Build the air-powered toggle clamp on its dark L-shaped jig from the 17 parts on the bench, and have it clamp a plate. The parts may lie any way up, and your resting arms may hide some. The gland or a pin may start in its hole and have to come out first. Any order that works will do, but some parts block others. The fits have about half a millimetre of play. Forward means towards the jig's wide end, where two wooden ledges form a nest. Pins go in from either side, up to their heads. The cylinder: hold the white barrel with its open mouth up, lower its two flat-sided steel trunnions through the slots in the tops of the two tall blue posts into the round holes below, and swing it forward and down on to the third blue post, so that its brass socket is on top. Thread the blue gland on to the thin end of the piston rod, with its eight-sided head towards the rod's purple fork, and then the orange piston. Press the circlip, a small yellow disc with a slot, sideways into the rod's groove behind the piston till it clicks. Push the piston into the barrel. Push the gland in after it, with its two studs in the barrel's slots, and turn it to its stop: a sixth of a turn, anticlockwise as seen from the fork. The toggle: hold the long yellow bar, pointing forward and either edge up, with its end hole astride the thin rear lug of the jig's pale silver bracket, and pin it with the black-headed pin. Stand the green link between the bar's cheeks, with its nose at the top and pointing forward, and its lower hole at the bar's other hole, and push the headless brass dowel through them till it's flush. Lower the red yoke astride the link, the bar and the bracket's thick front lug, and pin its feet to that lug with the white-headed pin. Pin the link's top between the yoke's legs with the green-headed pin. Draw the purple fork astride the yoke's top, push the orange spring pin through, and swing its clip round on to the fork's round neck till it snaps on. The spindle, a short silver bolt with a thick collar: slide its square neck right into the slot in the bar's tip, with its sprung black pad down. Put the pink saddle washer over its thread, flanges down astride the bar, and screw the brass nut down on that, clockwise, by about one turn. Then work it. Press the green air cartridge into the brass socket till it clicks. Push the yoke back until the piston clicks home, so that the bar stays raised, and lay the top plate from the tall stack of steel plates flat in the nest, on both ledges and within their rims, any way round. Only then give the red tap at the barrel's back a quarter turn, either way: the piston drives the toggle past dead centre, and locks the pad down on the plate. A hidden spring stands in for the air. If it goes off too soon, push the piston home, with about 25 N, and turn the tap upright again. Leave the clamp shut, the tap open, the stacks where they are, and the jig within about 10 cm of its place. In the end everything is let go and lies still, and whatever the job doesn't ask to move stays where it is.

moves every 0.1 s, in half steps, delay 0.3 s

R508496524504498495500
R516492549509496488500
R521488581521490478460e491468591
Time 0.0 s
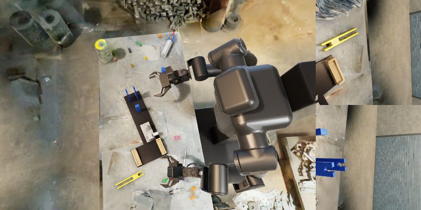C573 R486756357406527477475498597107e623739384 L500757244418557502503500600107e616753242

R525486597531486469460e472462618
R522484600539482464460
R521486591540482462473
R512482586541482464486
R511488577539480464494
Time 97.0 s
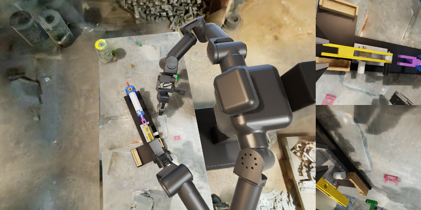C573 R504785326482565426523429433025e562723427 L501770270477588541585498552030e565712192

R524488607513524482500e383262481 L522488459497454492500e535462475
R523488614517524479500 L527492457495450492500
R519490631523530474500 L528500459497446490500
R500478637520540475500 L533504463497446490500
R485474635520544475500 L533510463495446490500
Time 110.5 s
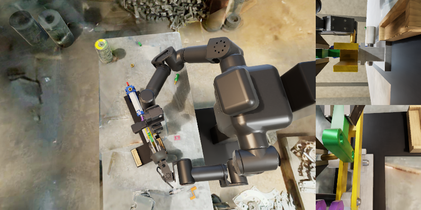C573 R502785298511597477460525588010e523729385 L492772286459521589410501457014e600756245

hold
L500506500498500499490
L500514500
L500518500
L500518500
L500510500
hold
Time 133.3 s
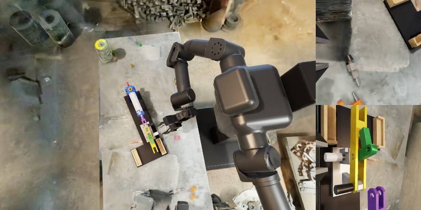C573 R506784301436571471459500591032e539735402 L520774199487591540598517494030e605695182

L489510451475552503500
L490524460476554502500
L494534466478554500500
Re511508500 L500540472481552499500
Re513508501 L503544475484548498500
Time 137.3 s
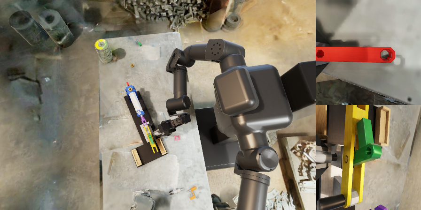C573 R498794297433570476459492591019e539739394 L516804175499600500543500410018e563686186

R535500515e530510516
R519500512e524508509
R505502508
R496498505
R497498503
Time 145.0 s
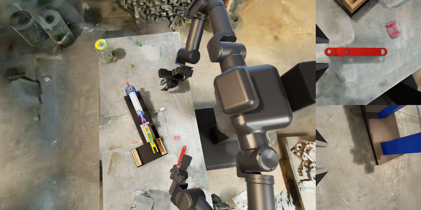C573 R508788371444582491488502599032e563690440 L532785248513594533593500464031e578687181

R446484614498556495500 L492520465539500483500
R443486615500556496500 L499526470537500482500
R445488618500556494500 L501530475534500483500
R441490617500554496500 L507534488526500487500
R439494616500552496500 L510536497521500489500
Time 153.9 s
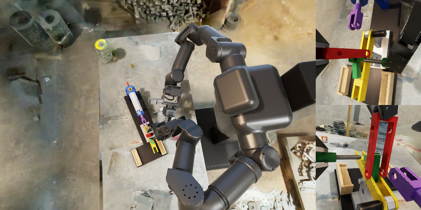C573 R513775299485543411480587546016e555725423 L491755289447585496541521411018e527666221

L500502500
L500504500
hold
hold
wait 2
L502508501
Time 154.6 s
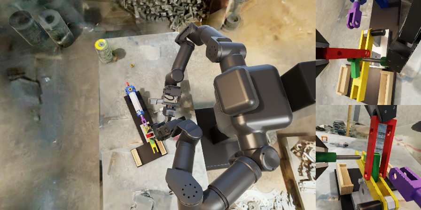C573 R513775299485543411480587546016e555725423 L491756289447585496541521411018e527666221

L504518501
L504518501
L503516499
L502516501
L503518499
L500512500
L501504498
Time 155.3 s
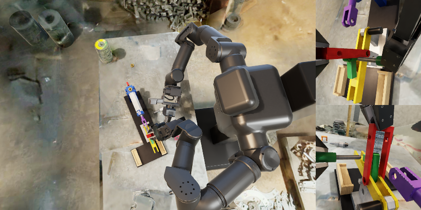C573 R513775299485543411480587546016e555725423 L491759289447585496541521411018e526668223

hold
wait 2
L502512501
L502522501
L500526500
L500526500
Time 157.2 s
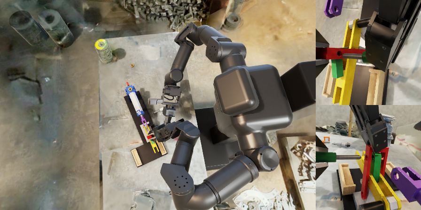C573 R513775299488544411481587546016e554725423 L491769289447585496541521411018e523674226

R493500497
hold
hold
R495500496
R489500494
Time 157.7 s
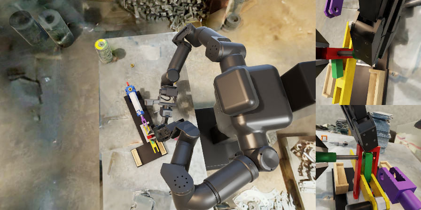C573 R510774298488545412480586547016e552726421 L491769289447585496541521411018e523674226

R486500492
R484500492
R489500494
R494500498
R496500499
R496500499
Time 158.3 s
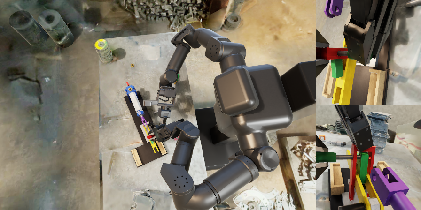C573 R507774297488545412480586547016e550727420 L491768289447585496541521411018e523674226

R496500499
R496500499
R496500499
R496500499
R496500499
R496500499
R496500499
R496500499
R496500499
R485500494 L500500500500500500509
R476500489
R470500489
R469498492
R470498495
R472498496500504504490
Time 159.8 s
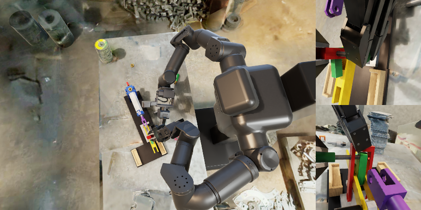C573 R506775295490545411480586546016e549728418 L491769289447585496541521411018e523674226

R468496494500506504490
R465496495500506504490
R468496499500506504490
R472494500499506504490
R476494502499506504490
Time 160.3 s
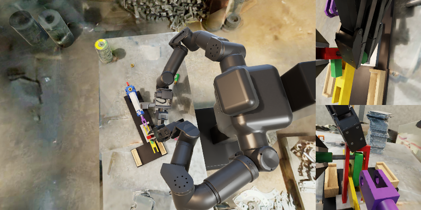C573 R505775294491545411480586546016e547729416 L491769289447585496541521411018e523674226

R475494503499506504490
R475494503500506504490
R476494502500506504490
R476494502499506504490
R475494503499506504490
R475494503499506504490
R476494502499506504490
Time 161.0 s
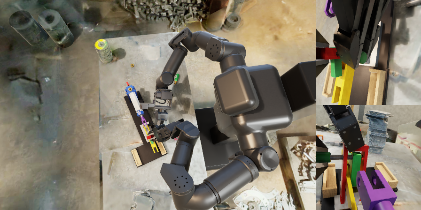C573 R504775293491546412480586547016e547729416 L491769289447585496541521411018e523674226

R475494503499506504490
R475494503499506504490
R476494502500506504490
R481496504501504503490
R490496505
R495498507499502502490
R502500507500500500490
R500500504500500500514
R501500503500500500509
R501500503500500500507
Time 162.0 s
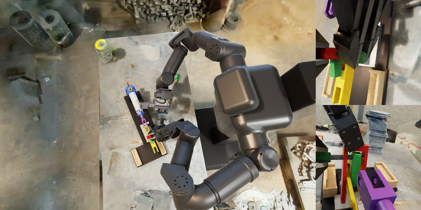C573 R504775294490546412480586547016e547729416 L491768289447585496540521411018e523674226

hold
hold
hold
hold
hold
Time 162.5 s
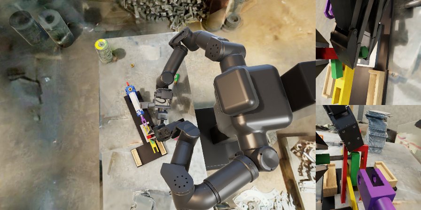C573 R504775294490546412480586547024e547728416 L491768289447585496540521411018e523674226

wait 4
R503498503499502502500 L501498498
R506498507499506502500
R511498506
R511500506502504501500
R505500504
R504502501
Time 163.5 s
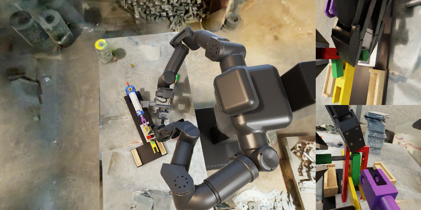C573 R505774295488545411481586546024e549728418 L491768289447585496541521411018e523674225

R499502502500500500476
R499502502500500500476
R499502502500500500485
R497502501500500500485
R497502501502502501485
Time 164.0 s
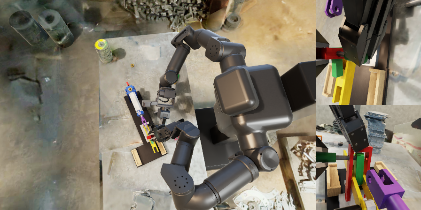C573 R506774296486545412481586547016e550728419 L491768289447585496541521411018e523674225

hold
hold
hold
hold
R497502501500498500490
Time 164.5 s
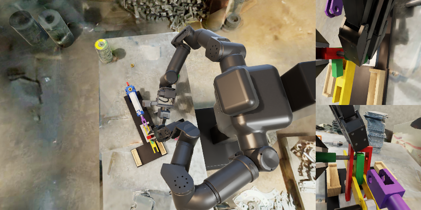C573 R506774296486545412481586547016e550728419 L491768289447585496541521411018e523674225

R499500504500496500490
R499500504500494500490
R499500504
R497500503501496498490
R497500503501494498490
R497500503501494498490
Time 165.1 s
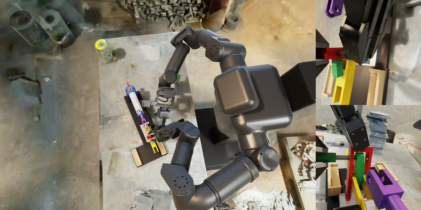C573 R506774296488545412480586547016e550727419 L491768289447585496541521411018e523674225

R497500503501496498490
R494500500
R491500496
R487500495
R487500495
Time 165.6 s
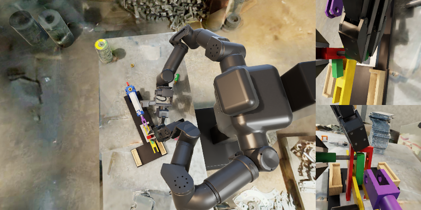C573 R506774297492546411479586546016e548727418 L491768289447585496541521411018e523674225

R493500497
R496500499
hold
hold
hold
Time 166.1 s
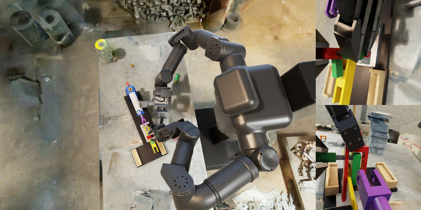C573 R504774296493546411479586546016e546727417 L491768289447585496541521411018e523674225

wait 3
R500500500500498500490
R501500503501496498490
R496500499
R491500496
R489500496
R491500496
R489500496
R485502494
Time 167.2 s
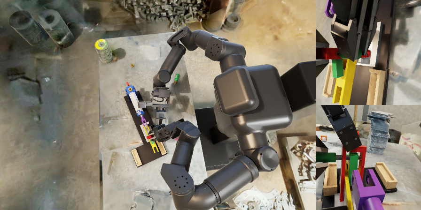C573 R503774296495546411479586546016e545727416 L491768289447585496541521411018e523674225

R487500495
R488500498
R487500499
R487498499
R487498499
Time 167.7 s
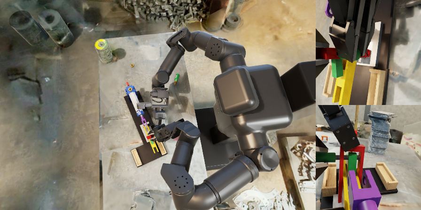C573 R502774295496546411479586546016e543727415 L491768289447585496541521411018e523674225

R487500499
R487500499
R487498499
R487498499
R487500499
R487500499
R487498499
R487498499
R489500500
R492500499502502501490
R494498500503500499490
R496498500
R497500501500498500490
R499500502501496498490
hold
R499498502501498498490
R499498502501498496490
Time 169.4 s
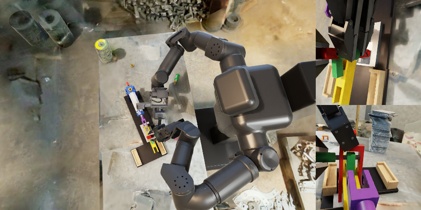C573 R502774295497547412480586547016e543727415 L491768289447585496541521411018e523674225

R498498499501498496490
R494500498
R493500497
R491502496499500502490
R489502494499502504490
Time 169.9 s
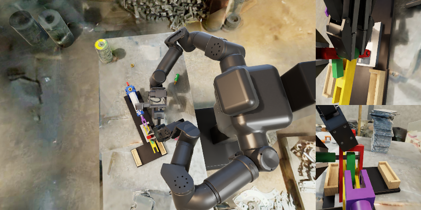C573 R502774295501548412481586547016e541727414 L491768289447585496540521411018e523674225

R491500496
R494500498
R496500499
R496500500
R496500500
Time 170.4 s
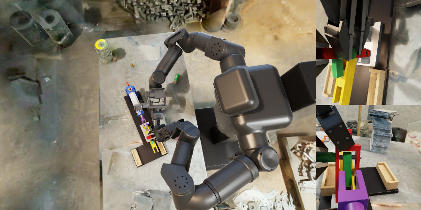C573 R501774294501548412480586547016e540727413 L491768289447585496541521411018e523674225

R496500499
R496500499
R496500500
R496500500
R496500499
R496500499
R496500500
R496500500
R497500501499502502514 L500500500500500500490
R497500501499502502510
R522500510500500500508
R550498519
R554500521 L499500502496500499490
R547500518 L500498504494500498490
R527498508 L500498506493500497490
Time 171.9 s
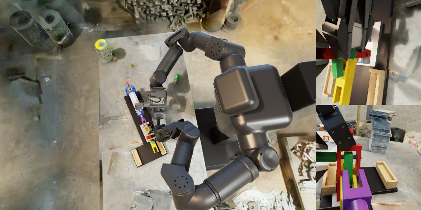C573 R502774296499548412480586547025e542726414 L491768289447585496541521411018e523674226

R513500501 L500498506493500497490
R505498498 L500498506492502499490
R505498498 L500498506490502498490
R505498498 L500498506491500496490e496508511
R505498498 L500498506493500497490e495512507
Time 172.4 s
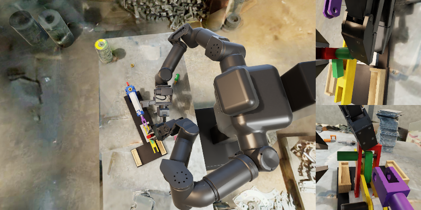C573 R509774299500548412480586547025e546725419 L491768290449585492541516410018e522673229

R505498498 L500500506493498497490
R505498498 L500500506493500497490
R503498499
hold
hold
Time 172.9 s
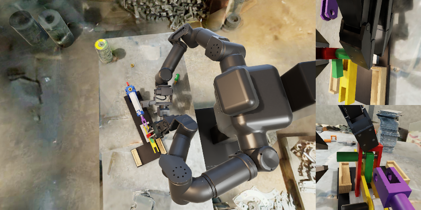C573 R509774299500548412480586547025e546725419 L491767291450585485541508409018e521673233

hold
R507496522505502504500
R513494544511502511500
R524498567525504520507
R531498576532506527507
R537500576537506531505
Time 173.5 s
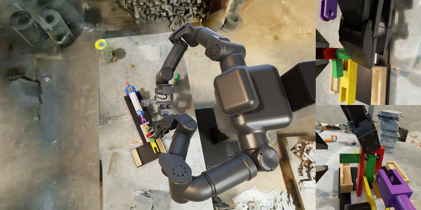C573 R510773300499549413479585548025e547724420 L491768291451585484541507409018e520673234

R536506574539506534500
R537510567539506534500
R539518566540508530500
R537524565540508530500
R533530566539508532500
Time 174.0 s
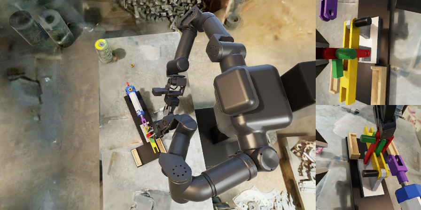C573 R515774319477569431463559571032e556709433 L491767291451585484541507409018e520673234

R527542564535506526500
R523550562532506523500
R507554554524506516500
R504558540516504508500
R490544520509502505500
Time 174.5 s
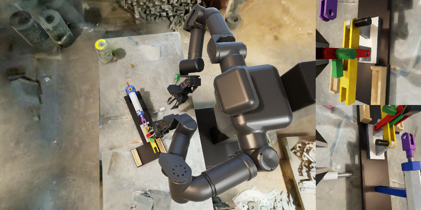C573 R520781338447576464457512589032e563705436 L491767291451585484541507409018e520673234

R491534501
R491518496e508518495
R496506500e510510497
hold
hold
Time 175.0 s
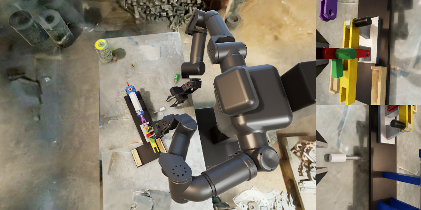C573 R519791344441576472458501591032e565710435 L491767292451585484541507409018e520673234

hold
hold
R489516494
R476530489
R466536487
R466538487
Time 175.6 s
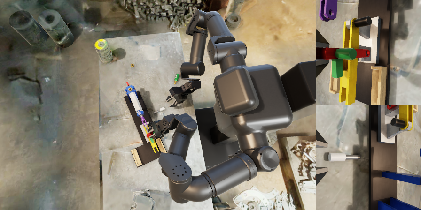C573 R518792344441576472458501591032e566711434 L491767292451585484541507409018e520673234

R472532489
R475526493
R479520494
R482516495
R490508498
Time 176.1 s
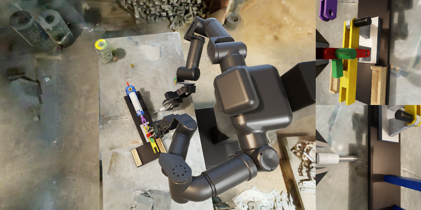C573 R512800340441576472458501591032e565719430 L491767292451585484541507409018e520673234

R496502500
R497502501500500500469
R497502501500500500469
R497500501500500500481
R497500501500500500483
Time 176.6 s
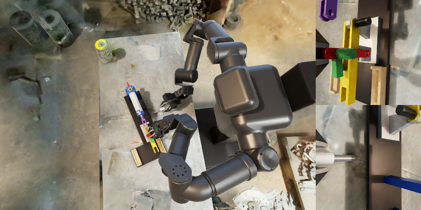C573 R510803339441576472458501591026e565722428 L491767292451585484541507409018e520673234

R497500501500500500483
R499500502500500500483
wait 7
R500476500
R500452500
R504440474490500498490
R511442449479502494490
R524462432462502488490
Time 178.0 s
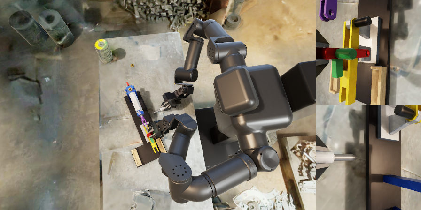C573 R510800340442576472458501591018e565721429 L491767292451585484541507409018e520673234

R530480426449502483490
R534504432448504480490
R529514436448504480490
R520522431450504479490
R509524426453504482490e531560458
